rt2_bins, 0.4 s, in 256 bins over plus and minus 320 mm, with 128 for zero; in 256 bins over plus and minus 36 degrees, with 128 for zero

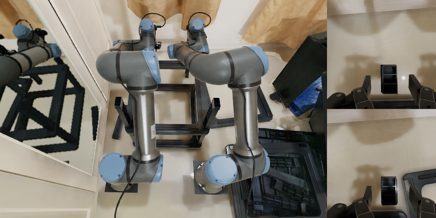R 824 -151 292, 38 0 -93, 0 -100 0, 54. L 824 116 287, 37 0 -93, 0 -100 0, 55. Camera -145 -7 1245, 47 3 -88, 2 -100 -2

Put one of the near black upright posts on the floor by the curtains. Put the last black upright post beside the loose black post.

0 128 128 128 128 128 128 98 118 140 149 130 130 128 97
